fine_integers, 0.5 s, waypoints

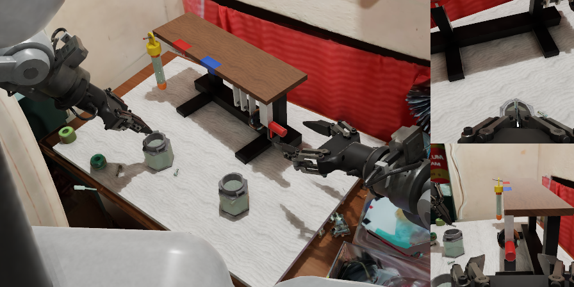R 462 -200 168, 67 70 -26, 72 -69 0, 72. L 519 83 126, 29 -50 -82, -86 -50 0, 5. Camera -123 -199 736, 69 16 -70, 12 -99 -12
46233,-19974,16819,-19979,-8543,-15277,7192,51877,8302,12592,23724,-13654,7492,465

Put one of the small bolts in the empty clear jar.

46249,-19990,16807,-19984,-8537,-15295,7266,51789,8241,10690,23686,-13711,7542,1965
